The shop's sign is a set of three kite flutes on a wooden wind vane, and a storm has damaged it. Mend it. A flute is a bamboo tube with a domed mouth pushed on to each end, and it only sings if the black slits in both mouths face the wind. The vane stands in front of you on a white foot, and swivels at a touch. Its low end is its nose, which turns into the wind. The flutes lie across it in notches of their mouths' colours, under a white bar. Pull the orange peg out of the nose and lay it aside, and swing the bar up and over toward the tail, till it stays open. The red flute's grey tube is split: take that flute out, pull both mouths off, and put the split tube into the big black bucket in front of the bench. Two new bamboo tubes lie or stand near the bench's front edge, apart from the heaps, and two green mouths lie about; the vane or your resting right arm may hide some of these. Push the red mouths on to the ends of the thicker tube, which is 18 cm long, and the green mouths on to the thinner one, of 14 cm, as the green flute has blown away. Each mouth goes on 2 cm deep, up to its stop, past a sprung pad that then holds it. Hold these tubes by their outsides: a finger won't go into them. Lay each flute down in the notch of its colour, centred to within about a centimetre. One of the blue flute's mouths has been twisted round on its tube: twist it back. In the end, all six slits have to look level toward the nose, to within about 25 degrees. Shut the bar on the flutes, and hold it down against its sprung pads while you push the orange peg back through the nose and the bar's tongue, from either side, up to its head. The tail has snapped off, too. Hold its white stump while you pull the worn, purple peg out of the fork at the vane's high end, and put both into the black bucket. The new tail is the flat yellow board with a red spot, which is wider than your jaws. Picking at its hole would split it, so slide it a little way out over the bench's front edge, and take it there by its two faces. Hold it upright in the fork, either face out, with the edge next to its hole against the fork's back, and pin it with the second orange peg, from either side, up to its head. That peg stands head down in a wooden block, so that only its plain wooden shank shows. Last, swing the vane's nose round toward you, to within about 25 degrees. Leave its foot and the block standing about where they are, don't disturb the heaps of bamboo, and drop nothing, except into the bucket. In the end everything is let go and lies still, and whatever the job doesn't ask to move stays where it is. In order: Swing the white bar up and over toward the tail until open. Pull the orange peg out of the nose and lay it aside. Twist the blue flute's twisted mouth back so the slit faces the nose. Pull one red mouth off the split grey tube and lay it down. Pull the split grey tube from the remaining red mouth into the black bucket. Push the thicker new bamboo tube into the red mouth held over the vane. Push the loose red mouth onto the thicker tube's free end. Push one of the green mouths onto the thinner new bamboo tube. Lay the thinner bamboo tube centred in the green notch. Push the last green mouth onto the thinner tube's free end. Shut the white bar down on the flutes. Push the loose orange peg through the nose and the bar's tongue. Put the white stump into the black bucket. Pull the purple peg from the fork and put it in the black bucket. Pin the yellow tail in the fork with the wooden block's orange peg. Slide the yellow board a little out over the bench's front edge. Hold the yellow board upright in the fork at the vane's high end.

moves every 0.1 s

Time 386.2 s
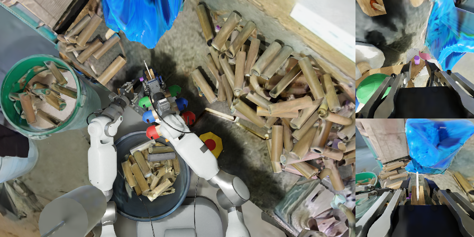C586 R466767321463537585592501540039e557746189 L458779311541552575472429565036e428759166

R497508515500501499488 L508511512e499492509
R495507509500500499494 L507510511e497492508
R497504504 L501509507
R500501502 L500506504
R498500500500500500473 L500503502
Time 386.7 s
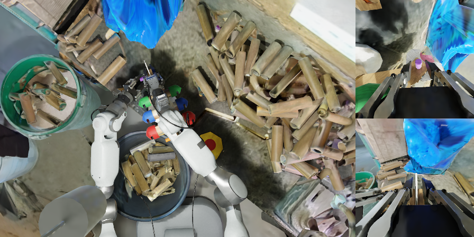C586 R465769325464538585592500539022e554741192 L461783315541552575472430565036e429756169

R498500499500500501474e503495503
R499500499500500500484e503496502
hold
hold
hold
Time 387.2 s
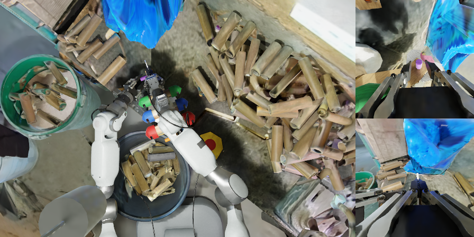C586 R465769325464538585592500539004e554740192 L461783315541552575472430565036e429756169

L500500500500501501464
L500500500500501501464
L499500500500500500475
L499501500500500500486
L499501500500500500486
L499500500500500500485
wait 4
L497501499
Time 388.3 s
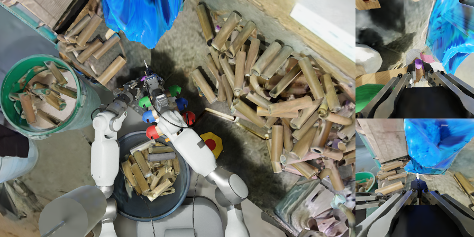C586 R465769325464538585592500539004e554740192 L461783316542552574473429565016e429756169

L495502499
L493501498
L492501497
L493501498
L493501498
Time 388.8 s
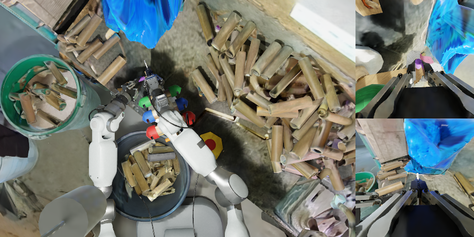C586 R465769325464538585592500539004e554740192 L458783315542552574473429565016e427756169

L492501497e489498496
L492501497e489498496
L493502498
L494501498
L493501497
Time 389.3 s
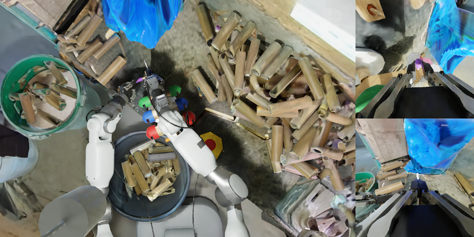C586 R465769325464538585592500539004e554740192 L455783313542552574473429565015e424755167

L493501497
L492501497
L494501497
L493501497
L493501497
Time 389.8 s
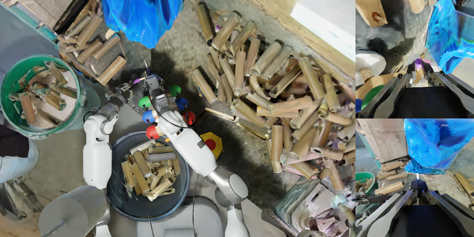C586 R465769325464538585592500539004e554740192 L452783312542552574473429565015e422756166

L494501498
L494501497
L494501497
L495500497
L496499498
